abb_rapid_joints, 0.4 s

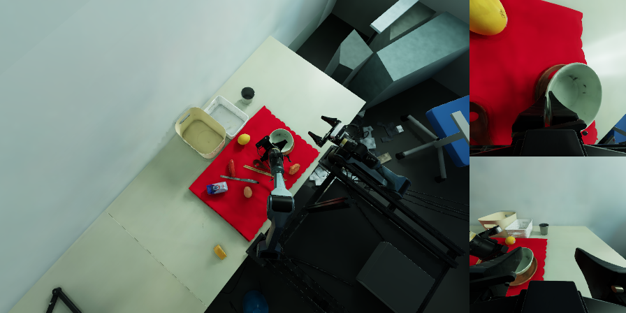R joints 2 1 0 -5 17 5, 178 -306 194, 98 -1 -19, -1 -100 -1, 100. L joints -54 126 -82 -12 23 -35, 290 -129 47, 26 -44 -86, -24 -89 39, 4. Camera 195 311 1376, 16 -20 -97, -77 -64 1
T_ROB_R: MoveAbsJ [1.6,0.9,0.1,-4.9,16.5,4.6], vmax, fine, tool0;
T_ROB_R: g_MoveTo 99.8;
T_ROB_L: MoveAbsJ [-54.2,126.2,-82.3,-12.4,22.6,-34.8], vmax, fine, tool0;
T_ROB_L: g_MoveTo 4.3;

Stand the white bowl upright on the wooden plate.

T_ROB_L: MoveAbsJ [-54.4,127.3,-82.4,-13.5,21.7,-33.0], vmax, fine, tool0;
T_ROB_L: g_MoveTo 0.0;
